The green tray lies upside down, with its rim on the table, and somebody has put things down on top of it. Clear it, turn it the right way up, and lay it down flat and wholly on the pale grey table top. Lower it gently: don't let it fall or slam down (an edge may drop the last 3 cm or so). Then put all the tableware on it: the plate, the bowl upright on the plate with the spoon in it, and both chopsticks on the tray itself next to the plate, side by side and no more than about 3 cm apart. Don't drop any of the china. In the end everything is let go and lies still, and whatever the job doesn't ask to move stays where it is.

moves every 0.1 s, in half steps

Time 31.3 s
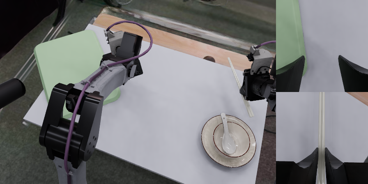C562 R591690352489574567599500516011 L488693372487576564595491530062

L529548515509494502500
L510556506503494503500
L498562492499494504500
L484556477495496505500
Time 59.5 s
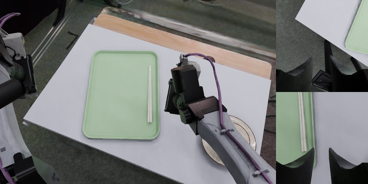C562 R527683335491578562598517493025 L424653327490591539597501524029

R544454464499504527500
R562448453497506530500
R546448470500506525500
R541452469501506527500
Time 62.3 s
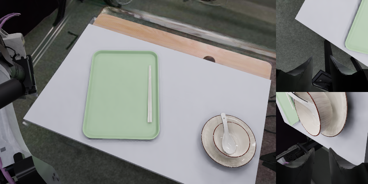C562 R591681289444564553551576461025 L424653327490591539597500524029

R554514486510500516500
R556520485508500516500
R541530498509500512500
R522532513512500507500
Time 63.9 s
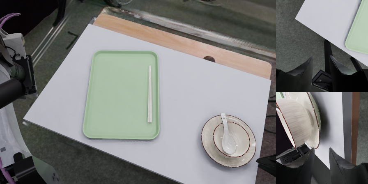C562 R595697291440558555545581463025 L424653327490591539597500524029

R489502505498502509500
R491502504498502509500
R490500503498500509500
R490500503498500509500
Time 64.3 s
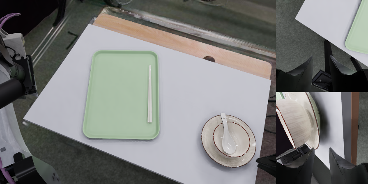C562 R595697291440558555544582463025 L424653327490591539597500524029

R493498504500500508500
R495496505
R499496504
R501496502
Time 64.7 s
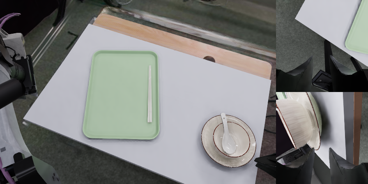C562 R594697292438556555542583463025 L424653327490591539597500524029

hold
R502498501
R503498503
R495502512
R485506521
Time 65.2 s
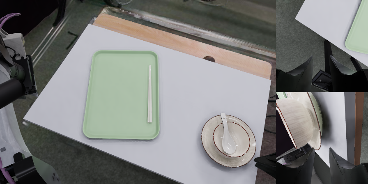C562 R593697292438556555542583463025 L424653327490591539597500524029

R479512522
R477516516
R479518506495502503500
R481516499495504503500
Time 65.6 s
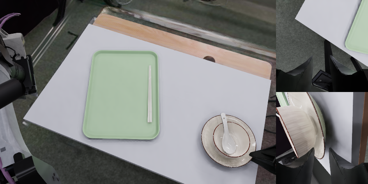C562 R591699297439556556543583465025 L424653327490591539597500524029

R483516496495502503500
R483516496495502503500
R484516500
R482520501
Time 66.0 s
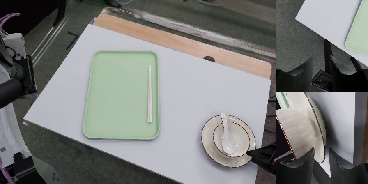C562 R589700298439556556543583465025 L424653327490591539597500524029

R483518498495502503500
R486516493495502503500
R491512490
R494510491
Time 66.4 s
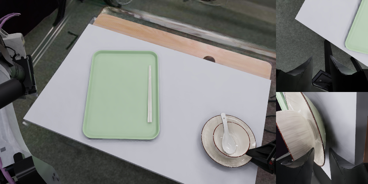C562 R588701298439556556542583464025 L424653327490591539597500524029

R494510491
R494510491
R496508493
R497506497
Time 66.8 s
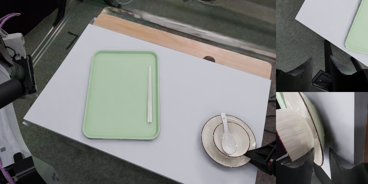C562 R587702298438556556541583463025 L424653327490591539597500524029

R499504498
hold
hold
hold
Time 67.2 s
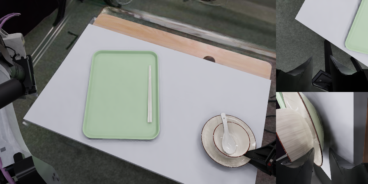C562 R587702298438556556541583463025 L424653327490591539597500524029

R500502500500500500474
R500500500500500500474
R500500500500500500490
R500498500
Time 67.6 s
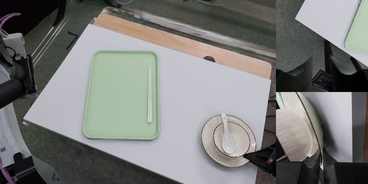C562 R587702297439556556541583462003 L424653327490591539597500524029

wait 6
R500476500
R500454500
R502432501
R507410511507500496497
R513416519513500493497
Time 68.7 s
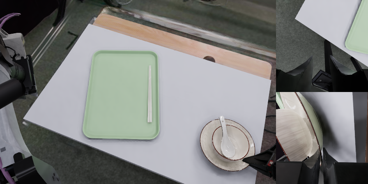C562 R586701293437560550540580455003 L424653327490591539597500524029

R516422529521502493497
R513426534524502496497
R509426533525502500497
R509428533525502500497
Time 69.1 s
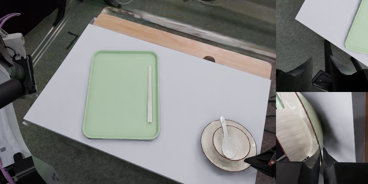C562 R587700293439562549543578455003 L424653327490591539597500524029

R509428533525502500497
R506430531523502502497
R501442527520500505497
R494462516513500509497
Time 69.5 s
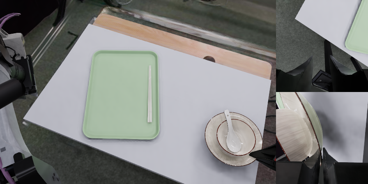C562 R589693297441560554546580462003 L424653327490591539597500524029

R489480507507500511497
R492492502502500508497
R494496500
hold
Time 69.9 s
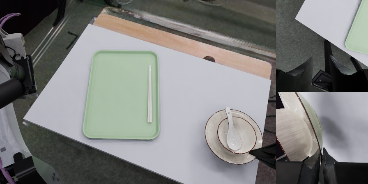C562 R588691298439557555543582463003 L424653327490591539597500524029

hold
hold
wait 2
R474502511500502500497
R450502523500504500497
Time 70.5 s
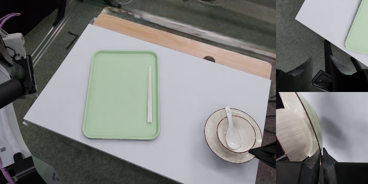C562 R587691299440556557544583465003 L424653327490591539597500524029

R423500528497506503497
R411500523490508509497
R435504513486510510497
R442508515485514506497
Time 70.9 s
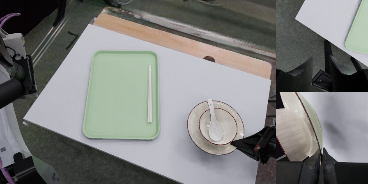C562 R573690305438553558542584467003 L424653327490591539597500524029

R441510521488516501497
R444510523488514501497
R438508522488514503497
R439510528490516501497
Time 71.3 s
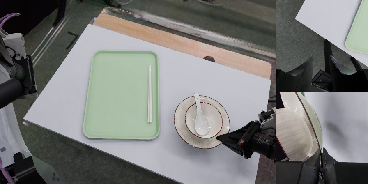C562 R562689309438553558540585466003 L424653327490591539597500524029

R449510526489518499497
R445508529491518496497
R447510534493520496497
R452510537494520493497
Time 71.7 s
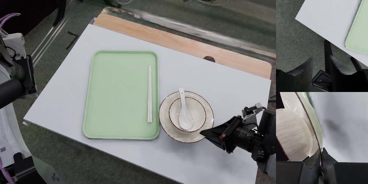C562 R549689313438553558538585463003 L424653327490591539597500524029

R450508540494520493497
R449510544496522493497
R449512550497524490497
R448514553497524490497
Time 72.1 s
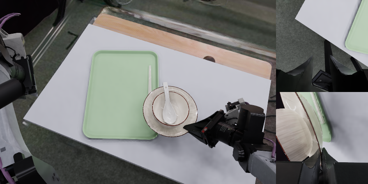C562 R536688317438553558536585461003 L424653327490591539597500524029

R449518559497526490497
R450518571499528490497
R478518568501528489497
R480512573505528488497
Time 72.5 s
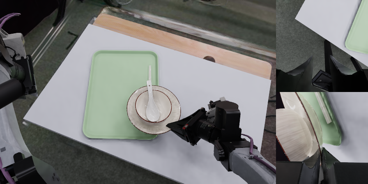C562 R524689319439555556535583456003 L424653327490591539597500524029

R474506581507528488497
R458504592511528487497
R473502577512526489497
R472502575512526489497
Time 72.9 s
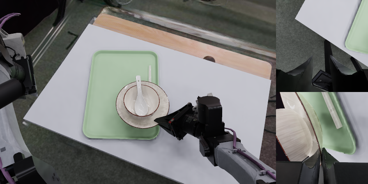C562 R514690323440556557534582455003 L424653327490591539597500524029

R470502582512528489497
R456500594513530488497
R474498581513528488497
R473498579513528488497
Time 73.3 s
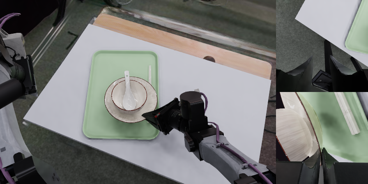C562 R504690328441557558533582454003 L424653327490591539597500524029

R469498587513530488497
R457498596513532488497
R474498581513530488497
R474500581516530490497
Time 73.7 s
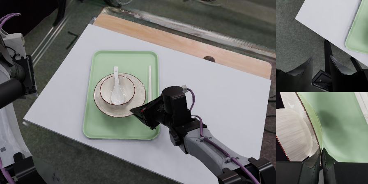C562 R494690332443558558533581452003 L424653327490591539597500524029

R476504585516532490497
R485504585518532489497
R496518573516530490497
R509526568518528489497
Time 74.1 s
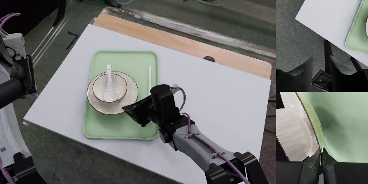C562 R488693335444558559532581450003 L424653327490591539597500524029

R516530568518528489497
R517520566518526489497
R518512563520526489497
R517502564522524490497
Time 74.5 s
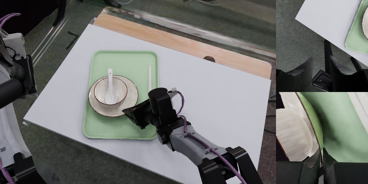C562 R488699336446560559532579448003 L424653327490591539597500524029

R517498564522524490497
R518504561522524490497
R518508561522524490497
R519512559520524491497
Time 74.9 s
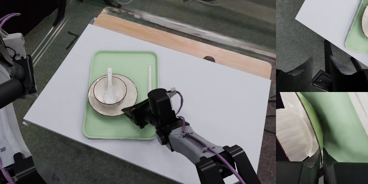C562 R487700337445558560531581450003 L424653327490591539597500524029

R520512555518524489497
R522510552515524488497
R524508552515524488497
R522508552515524488497
R524508552515524488497
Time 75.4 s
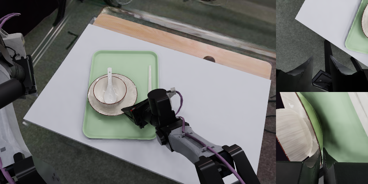C562 R487701338445557561531581451003 L424653327490591539597500524029

R524508552515524488497
R525508547513522488497
R527506541512522489497
R527504532510520489497
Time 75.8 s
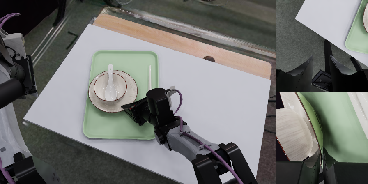C562 R487701341448556565530583453003 L424653327490591539597500524029

R523504525508516490497
R519502518504512493497
R514502513503508495497
R510502508503506495497
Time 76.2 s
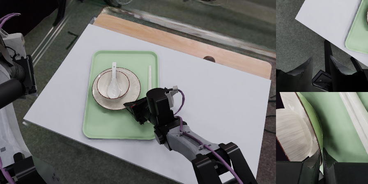C562 R489702343453556569530583453003 L424653327490591539597500524029

R508500506
R505500503
hold
hold
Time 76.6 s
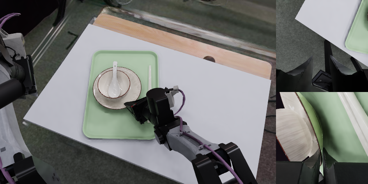C562 R489702344454556569530583453003 L424653327490591539597500524029

hold
hold
R500500500500500500519
R502502499500500500519
R501506496498500499514
